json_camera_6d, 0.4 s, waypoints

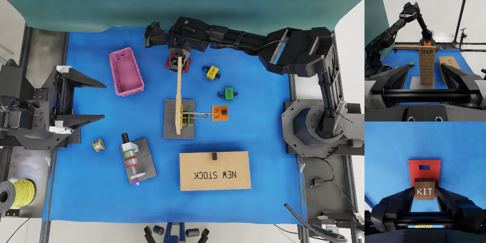R -4 -223 806, 0 18 98, 27 -95 18, 37. L -194 -48 496, 100 1 7, 0 98 -20, 65. Camera 771, 1 -19 -98
{"right": {"position": [-0.004, -0.223, 0.806], "rotation": [-0.963, -0.265, 0.050, 0.270, -0.946, 0.178], "gripper": 0.037}, "left": {"position": [-0.194, -0.048, 0.496], "rotation": [0.070, -0.195, -0.978, -0.001, 0.981, -0.195], "gripper": 0.065}}

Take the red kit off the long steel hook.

{"right": {"position": [0.002, -0.217, 0.820], "rotation": [-0.963, -0.258, 0.082, 0.270, -0.945, 0.187], "gripper": 0.026}, "left": {"position": [-0.194, -0.048, 0.496], "rotation": [0.071, -0.193, -0.979, -0.001, 0.981, -0.194], "gripper": 0.065}}
